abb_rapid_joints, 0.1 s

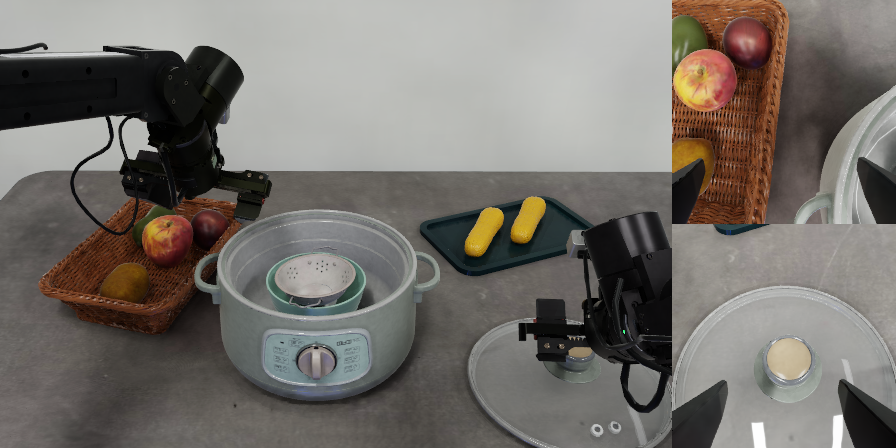R joints 17 35 25 -33 13 16, 231 -287 109, 72 -6 -69, -8 -100 0, 65. L joints -28 101 88 -46 -14 -11, 415 141 169, 55 1 -83, -18 -97 -13, 87. Camera -331 -7 581, 86 -2 -50, -2 -100 0
T_ROB_R: MoveAbsJ [16.6,34.7,24.9,-32.9,13.5,15.8], vmax, fine, tool0;
T_ROB_R: g_MoveTo 65.1;
T_ROB_L: MoveAbsJ [-27.7,100.6,87.9,-45.6,-14.3,-10.9], vmax, fine, tool0;
T_ROB_L: g_MoveTo 86.8;

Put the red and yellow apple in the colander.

T_ROB_R: g_MoveTo 66.2;
T_ROB_L: MoveAbsJ [-21.5,99.2,84.6,-39.3,-8.6,-5.7], vmax, fine, tool0;
T_ROB_L: g_MoveTo 87.6;
